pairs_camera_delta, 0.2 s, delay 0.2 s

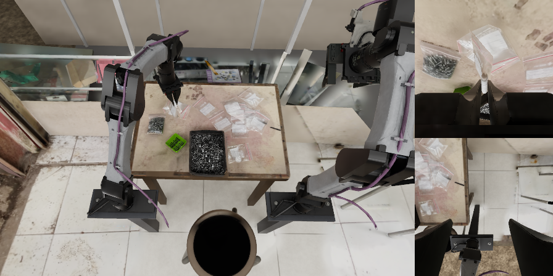R 376 -157 703, 0 -5 100, 100 0 0, 87. L -131 -143 972, -2 49 87, 89 -39 24, 9. Camera 868, 2 -45 -89

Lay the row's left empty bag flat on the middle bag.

R: position x=+0 y=+0 z=+0 | L: position x=+22 y=-3 z=+24 rotation rx=+0.7 ry=-1.2 rz=-2.1 grip=-9
